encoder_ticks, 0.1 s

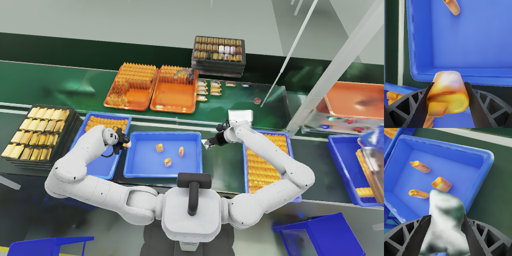R joints 2 -27 -3 -109 133 55 -16, 412 -73 214, 12 62 -78, 49 -72 -49, 41. L joints 100 35 -70 -104 -39 -6 -35, 403 407 173, 37 -16 -92, -93 -3 -37, 40. Camera -189 10 1273, 55 1 -83, 5 -100 2
2070,1735,2015,810,3559,2679,1869,41,3181,2441,1253,864,1605,1977,1653,40

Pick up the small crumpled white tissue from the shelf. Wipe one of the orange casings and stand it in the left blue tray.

2067,1766,2023,811,3530,2705,1906,0,3184,2439,1280,952,1545,2020,1558,0
